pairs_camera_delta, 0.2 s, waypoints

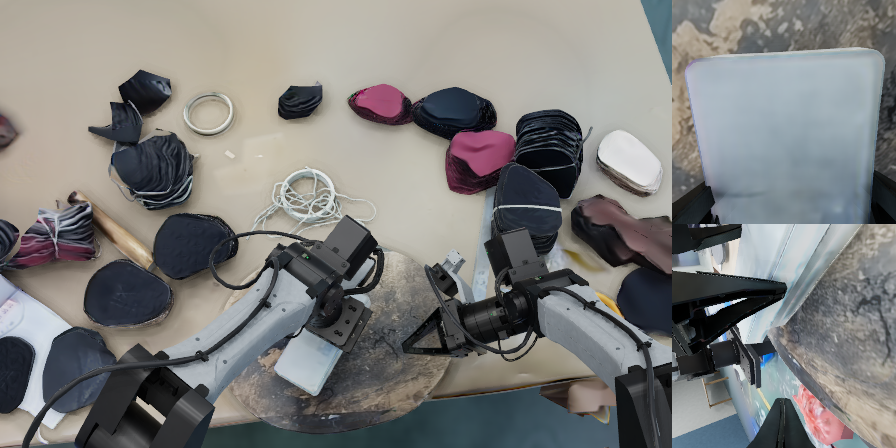R 107 169 930, -87 35 36, 46 28 84, 0. L -9 143 978, 12 35 93, 86 43 -27, 72. Camera 1017, 0 -40 -91

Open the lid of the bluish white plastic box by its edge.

L: position x=-4 y=-4 z=-6 rotation rx=-2.2 ry=+1.4 rz=-11.0 grip=-6
